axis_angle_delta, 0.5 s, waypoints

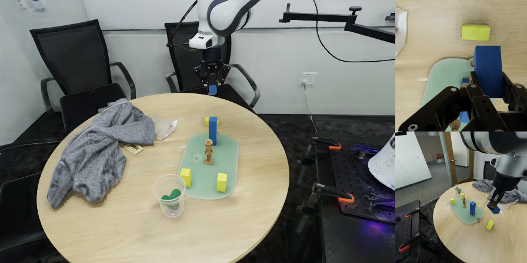R 587 -224 188, -4 9 -99, -93 -36 1, 30. Camera 405 574 651, 23 -73 -64, -96 -27 -3

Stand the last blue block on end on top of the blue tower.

position: -1.5 6.4 1.3; rotation: 0.92 0.26 -0.29 32.2; gripper: 0.0
